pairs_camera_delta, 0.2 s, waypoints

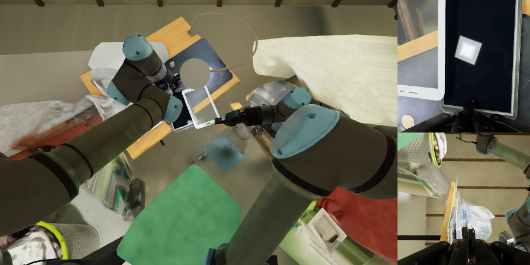R 76 -47 790, -99 13 -5, 1 -31 -95, 3. L -107 -176 846, 23 21 95, -90 41 13, 0. Camera 779, 2 -31 -95

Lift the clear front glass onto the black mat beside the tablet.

R: position x=+26 y=-33 z=+14 rotation rx=+0.0 ry=-0.1 rz=+0.0 grip=-3 | L: position x=+0 y=+0 z=+0 rotation rx=-0.1 ry=+0.2 rz=-0.1
